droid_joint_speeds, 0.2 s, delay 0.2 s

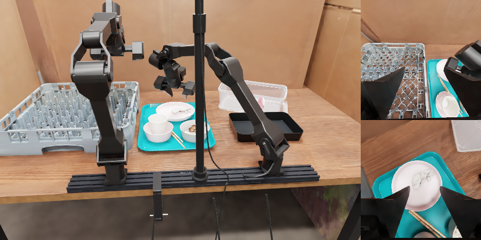R joints 41 135 123 -68 26 68, 427 19 112, 41 -22 -88, -50 -87 -2, 64. L joints 0 71 75 -44 1 1, 358 245 302, 77 -2 -64, -2 -100 0, 86. Camera -611 104 556, 87 -8 -48, -9 -100 0

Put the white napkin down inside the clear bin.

[-0.01, 0.00, -0.01, 0.01, 0.00, -0.01, 0.25, 0.00, 0.00, 0.00, 0.00, 0.00, 0.00, 0.00]
